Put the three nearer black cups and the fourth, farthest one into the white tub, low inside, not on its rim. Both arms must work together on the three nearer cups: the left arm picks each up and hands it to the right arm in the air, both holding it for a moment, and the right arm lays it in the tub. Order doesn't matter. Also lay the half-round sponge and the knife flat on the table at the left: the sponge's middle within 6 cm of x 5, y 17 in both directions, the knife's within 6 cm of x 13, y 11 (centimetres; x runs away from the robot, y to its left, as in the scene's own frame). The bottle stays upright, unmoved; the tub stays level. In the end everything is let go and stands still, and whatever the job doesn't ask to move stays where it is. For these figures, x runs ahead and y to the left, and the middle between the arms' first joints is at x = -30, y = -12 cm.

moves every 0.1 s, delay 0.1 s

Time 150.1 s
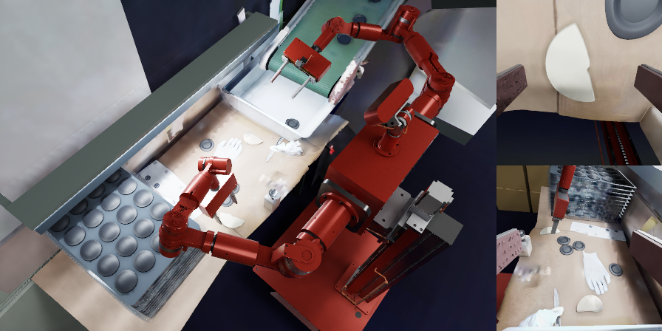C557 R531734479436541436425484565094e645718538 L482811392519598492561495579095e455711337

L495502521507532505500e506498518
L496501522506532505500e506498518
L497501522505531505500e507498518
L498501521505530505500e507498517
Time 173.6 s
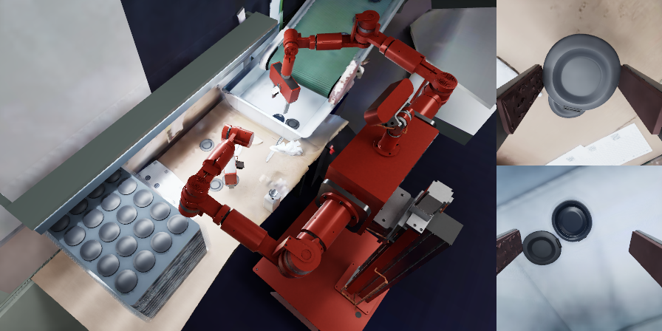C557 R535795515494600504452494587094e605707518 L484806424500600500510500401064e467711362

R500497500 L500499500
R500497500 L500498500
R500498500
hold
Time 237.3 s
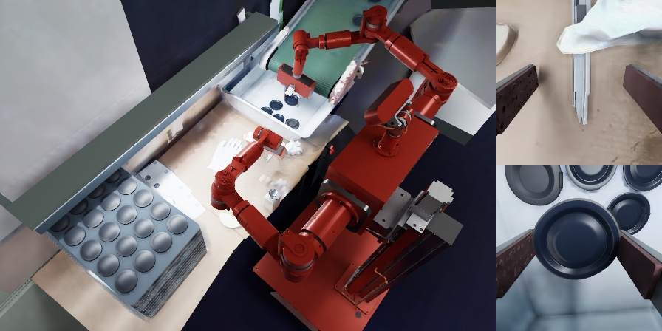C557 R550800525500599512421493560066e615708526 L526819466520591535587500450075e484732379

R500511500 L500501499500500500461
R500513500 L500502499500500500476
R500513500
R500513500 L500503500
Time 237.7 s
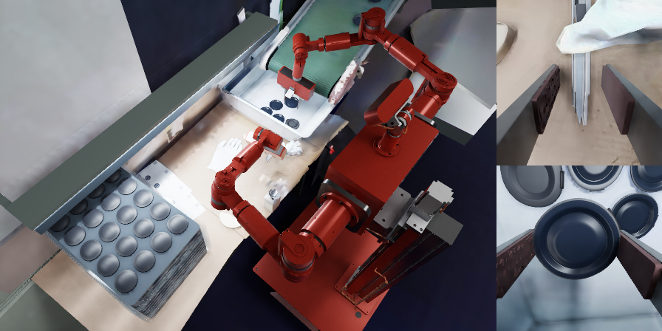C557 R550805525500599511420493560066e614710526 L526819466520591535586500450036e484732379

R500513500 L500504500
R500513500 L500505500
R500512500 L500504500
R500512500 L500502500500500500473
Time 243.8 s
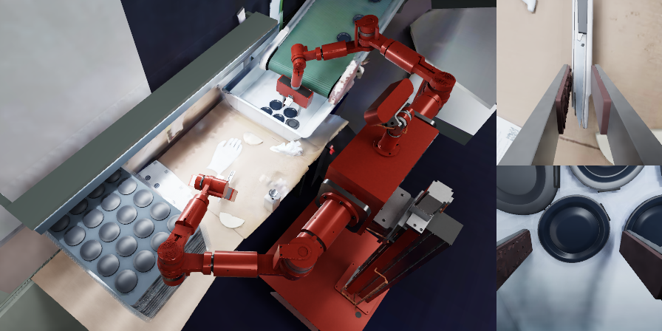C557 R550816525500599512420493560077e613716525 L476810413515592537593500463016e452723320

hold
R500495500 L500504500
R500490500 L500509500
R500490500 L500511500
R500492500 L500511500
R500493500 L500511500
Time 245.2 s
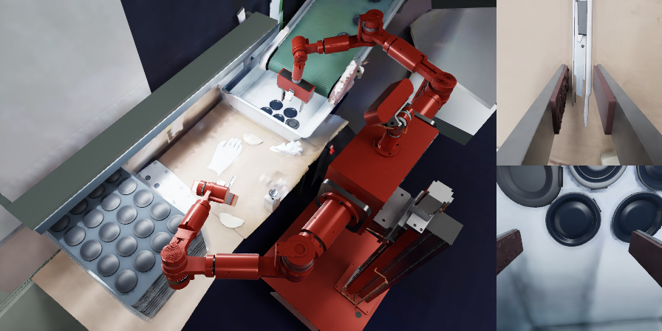C557 R551806526500599512420493560093e614711525 L477820413515591537593500463030e453730321

R500493500
R500493500 L500496500
R500493500 L500491500e500501496
R500492500 L499488500e500501496
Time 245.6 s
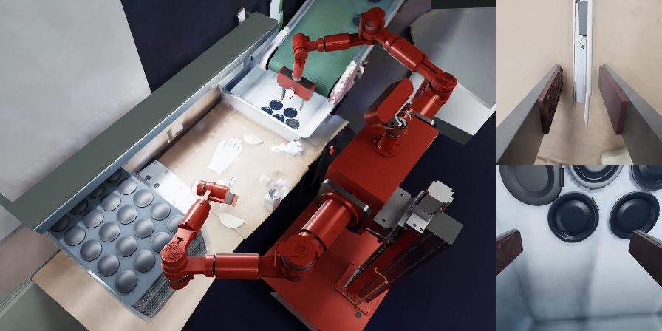C557 R551803526500599512421493560093e614709525 L476819413515591538593500463030e453729320

R500492500 L500489500
R500492500 L500488500
R499493500 L500488500
R499493500 L500488500
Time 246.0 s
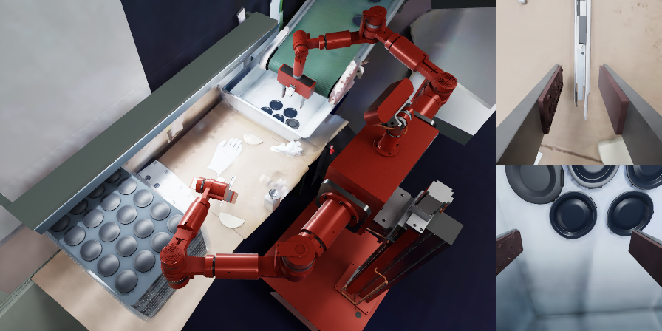C557 R551800525500599512421493560093e615707525 L476814413515591538593500463030e453728320

R500493500 L500487500
R500492500 L499487500
R500492500 L499488500
R500492500 L500488500e500501497
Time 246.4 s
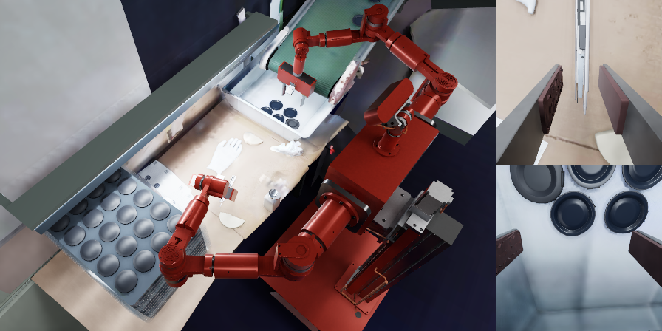C557 R551797525500599512421493560093e615706525 L476810413515591538593500463030e453726319

R500493500 L500488501e500501498
R500493500 L500489500
R500492500 L500488500
R500495500 L500492500
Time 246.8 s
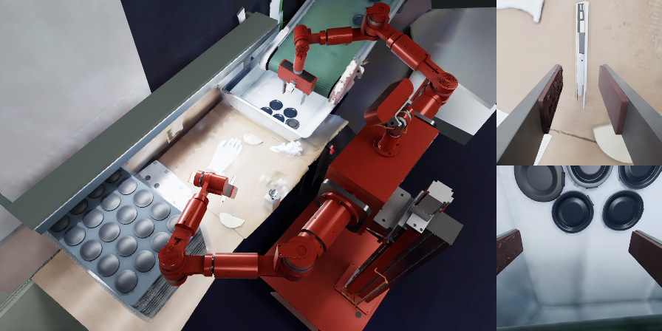C557 R551794526500599512421493560093e615704525 L476804413515591538593500463030e453725319

L500498500
hold
hold
hold
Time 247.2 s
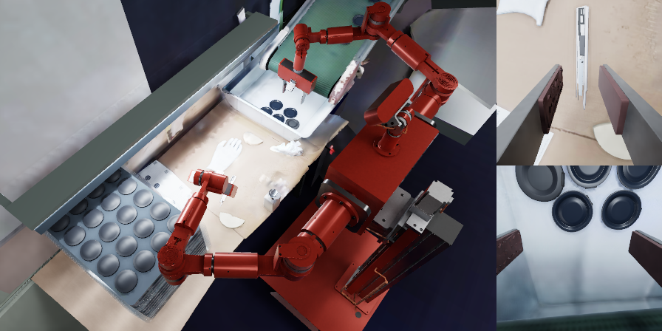C557 R551793526500599512421493560093e615704525 L476803413515591538593500463030e452724319

hold
hold
hold
hold
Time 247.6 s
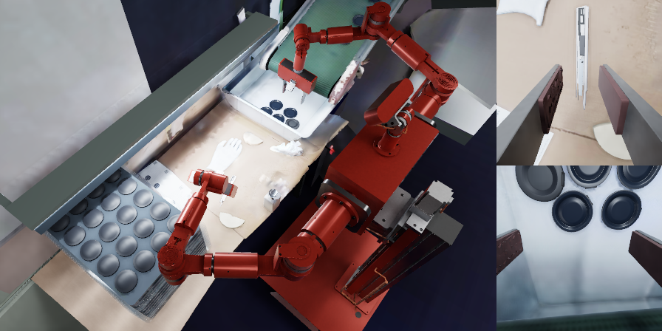C557 R551793526500599512421493560093e615704525 L476803413515591538593500463030e452724319

hold
hold
hold
hold
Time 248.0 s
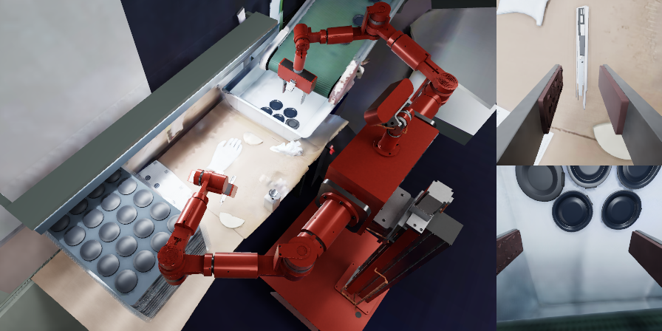C557 R551793526500599512421493560093e615704525 L476803413515591538593500463030e452724319

hold
hold
hold
hold
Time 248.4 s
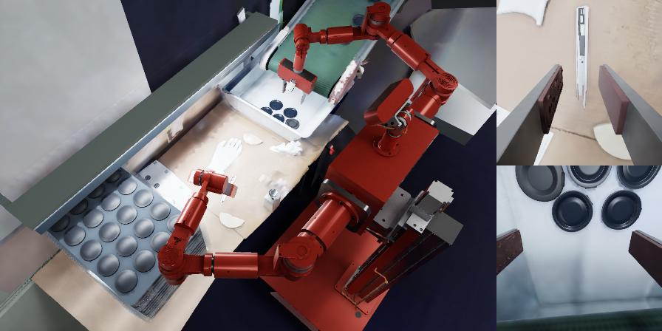C557 R551793526500599512421493560093e615704525 L476803413515591538593500463030e452724319

done
